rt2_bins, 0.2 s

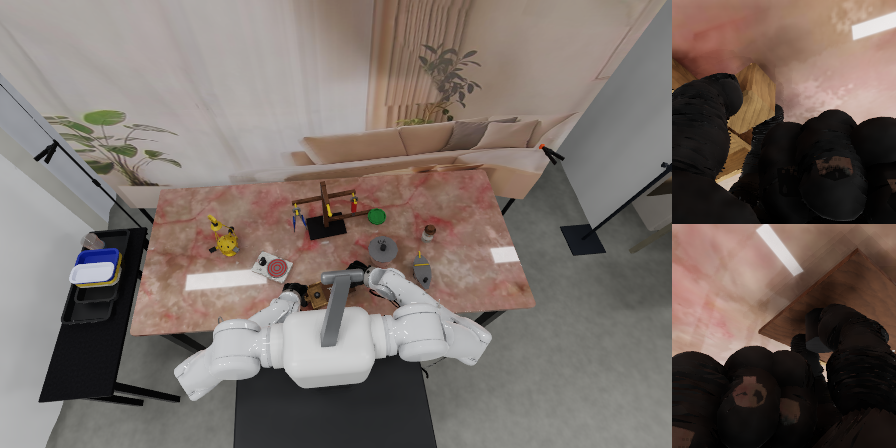R 336 -84 41, -22 44 -87, -90 -43 0, 18, tips 15 -131 196, 10 -163 195, 8 -122 129, 21 -120 123, 32 -118 111. L 279 101 23, -16 -41 -90, 92 26 -28, 25, tips -7 124 188, -8 164 190, -1 122 125, 9 123 120, 18 125 100. Camera -197 -17 1426, 50 -3 -86, -9 -100 -2

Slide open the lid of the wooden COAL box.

0 131 118 128 128 128 128 250 128 128 128 128 128 128 128 128 128 128 128 128 128 128 128 128 128 128 128 128 128 245 128 128 128 128 128 128 128 128 128 128 128 128 128 128 128
